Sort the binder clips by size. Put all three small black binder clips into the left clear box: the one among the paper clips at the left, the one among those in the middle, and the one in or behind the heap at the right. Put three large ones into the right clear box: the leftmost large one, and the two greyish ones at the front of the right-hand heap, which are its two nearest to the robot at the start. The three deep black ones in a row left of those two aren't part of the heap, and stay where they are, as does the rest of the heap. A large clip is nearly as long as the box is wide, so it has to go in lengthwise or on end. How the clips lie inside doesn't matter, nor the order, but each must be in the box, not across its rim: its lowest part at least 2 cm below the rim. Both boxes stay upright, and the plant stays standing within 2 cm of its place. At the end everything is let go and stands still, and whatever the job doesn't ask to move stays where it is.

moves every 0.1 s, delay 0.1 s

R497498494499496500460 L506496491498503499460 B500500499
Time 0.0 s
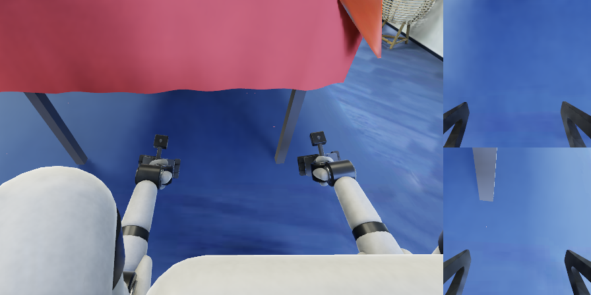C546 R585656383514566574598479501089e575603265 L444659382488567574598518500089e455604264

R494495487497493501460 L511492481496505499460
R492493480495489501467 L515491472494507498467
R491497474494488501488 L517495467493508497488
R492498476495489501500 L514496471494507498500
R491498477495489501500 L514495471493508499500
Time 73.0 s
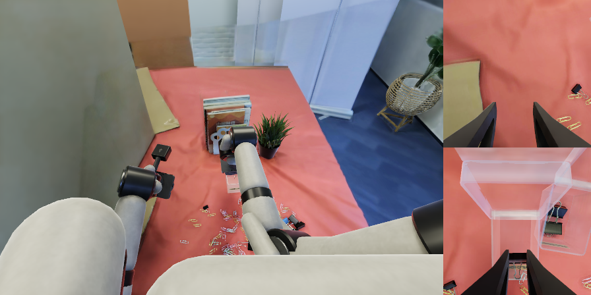C545 R512653371497594534599499511016e528594280 L458645351514584553597499474035e455608245

R498498502501500501504
R498498502
R500499501500500500490
R500498501
R500498501500500500504
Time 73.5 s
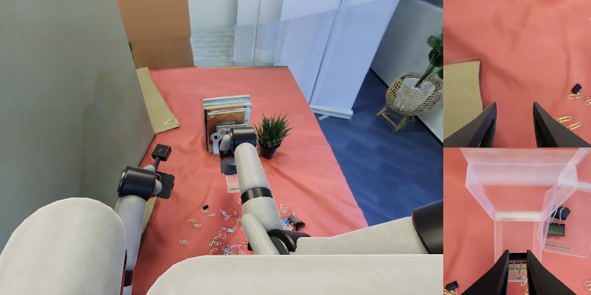C545 R511654371496594534599500512016e528594280 L458645351514584553597499474035e455608245

hold
R500499500500500500490
R500504499
R500508498500501500504
R501513498
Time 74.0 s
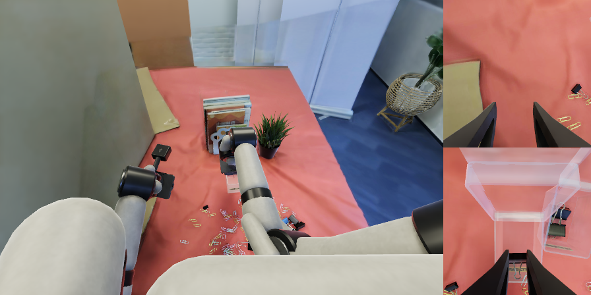C545 R511654371496594534599500512016e528594280 L458645351514584553597499474035e455608245

R501513499500500500490
R501512499
R502509500500500499504
R502508500
R502506500500500499490
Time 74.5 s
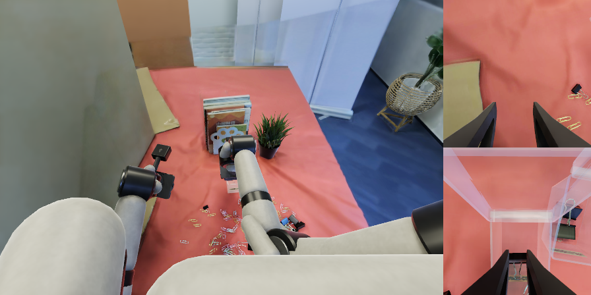C545 R511661370495594534599501511016e528594280 L458645351514584553597499474035e455608245

R501504501
R501503502501500499504
R501503502
R501501502501500500514
R502498502501500500507
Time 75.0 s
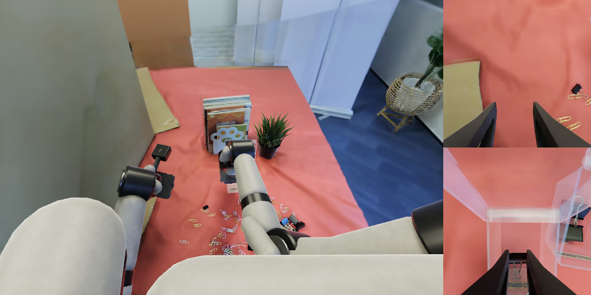C545 R511664370495594533599501511017e528595280 L458645351514584553597499474035e455608245

R502497503
R501498502
R501498502
R502497502
R501498501
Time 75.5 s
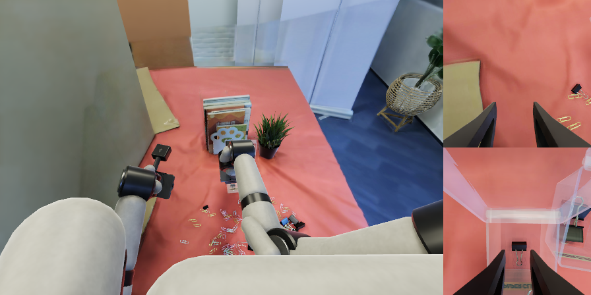C545 R511664370495594534599501511023e528595280 L458645351514584553597499474035e455608245

R500498501
R500498501
R500498501
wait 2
R501491499
R501484497
R500482494
R499487491
R501488488499499500519
R501484487501497501519
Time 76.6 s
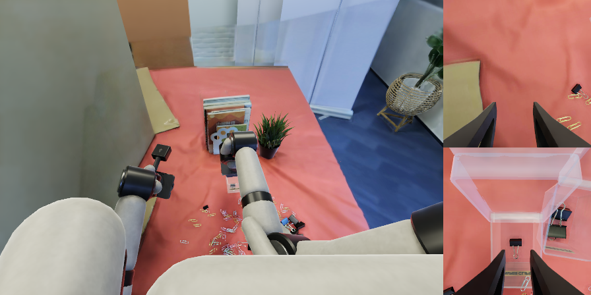C545 R512655371496593537599500511026e529596278 L458645351514584553597499474035e455608245

R501492488503490502511
R502502489503484501500
R507507488504483500500
R507504489506484501500
R508499489512491504500
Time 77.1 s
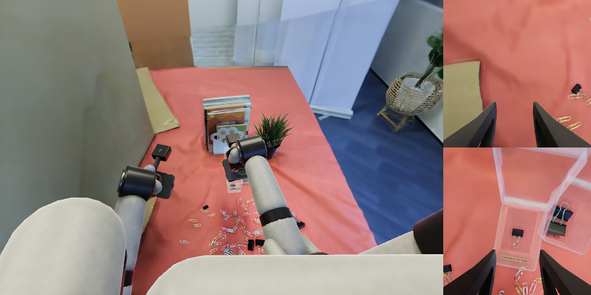C545 R513652367485590542595501531041e540603271 L458645351514584553597499474035e455608245

R510501485515498506500
R505507484508500504500e510511467 Le500499499
R505511480507500503500
R508502484514501504500
R517503476512495504500
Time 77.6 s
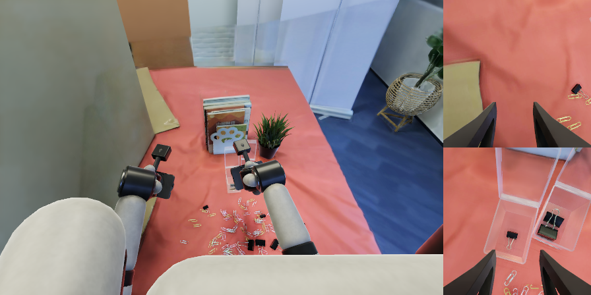C545 R517649364476575562594501535041e551609257 L458645351514584553597499474035e455608245

R522513466504487502500
R529512468501484500500
R529508471500484499500
R522507475499487499500
R522509473498487499500
